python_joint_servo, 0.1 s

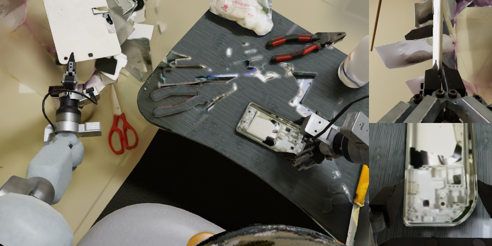R joints -29 52 -13 95 -3 -29 -68, 419 -39 8, 0 59 -80, 100 0 0, 78. L joints 57 -67 -21 -26 51 7 -54, 412 592 -178, 86 51 -7, -15 12 -98, 3. Camera 104 57 940, 24 13 -96, 47 -88 0
right.servo_j([-0.515, 0.907, -0.235, 1.664, -0.050, -0.511, -1.195])
right.gripper.move(0.078)
left.servo_j([1.003, -1.177, -0.372, -0.461, 0.896, 0.114, -0.939])
left.gripper.move(0.003)

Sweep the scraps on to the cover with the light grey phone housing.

right.servo_j([-0.513, 0.904, -0.241, 1.660, -0.051, -0.510, -1.192])
right.gripper.move(0.037)
left.servo_j([1.092, -1.144, -0.360, -0.662, 0.923, 0.256, -0.811])
left.gripper.move(0.000)
